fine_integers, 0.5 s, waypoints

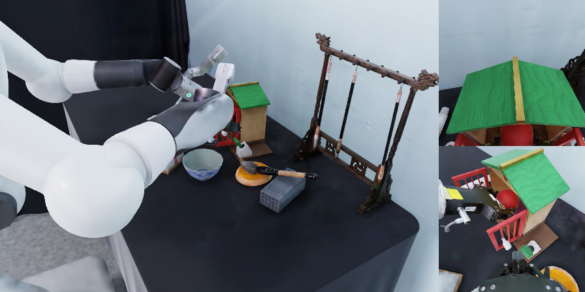R 594 -32 113, 54 58 -61, 74 -68 0, 0. L 664 89 89, 78 -8 -62, -11 -99 -1, 56. Camera 178 -813 621, 38 75 -54, 90 -45 0
59417,-3207,11325,-23293,-10241,-11427,0,66388,8895,8919,27831,-1612,13549,5625

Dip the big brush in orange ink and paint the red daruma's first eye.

59423,-3213,11329,-23302,-10217,-11410,0,69974,8361,8274,27870,-1659,13563,4602
